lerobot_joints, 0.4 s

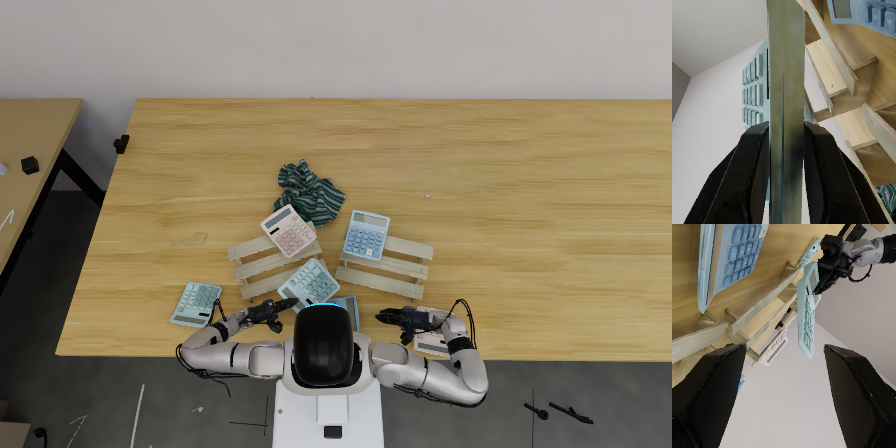R joints 41 -76 -18 -21 -94 -42 -56, 155 -145 150, 24 92 -31, -49 39 78, 46. L joints -15 78 -67 -7 69 -6 58, 207 106 120, 37 -93 -1, 39 16 -91, 16. Camera -166 -20 1192, 51 0 -86, 0 -100 0
{"right_j1.pos": 41.5, "right_j2.pos": -75.6, "right_j3.pos": -18.1, "right_j4.pos": -21.1, "right_j5.pos": -94.0, "right_j6.pos": -42.2, "right_j7.pos": -56.1, "right_grip.pos": 54, "left_j1.pos": -14.9, "left_j2.pos": 78.3, "left_j3.pos": -66.5, "left_j4.pos": -6.8, "left_j5.pos": 68.9, "left_j6.pos": -6.0, "left_j7.pos": 57.9, "left_grip.pos": 19}

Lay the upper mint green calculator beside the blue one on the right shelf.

{"right_j1.pos": 41.5, "right_j2.pos": -75.6, "right_j3.pos": -18.1, "right_j4.pos": -21.1, "right_j5.pos": -94.0, "right_j6.pos": -42.2, "right_j7.pos": -56.1, "right_grip.pos": 55, "left_j1.pos": -30.3, "left_j2.pos": 71.3, "left_j3.pos": -68.8, "left_j4.pos": -4.7, "left_j5.pos": 79.3, "left_j6.pos": -22.4, "left_j7.pos": 52.9, "left_grip.pos": 0}
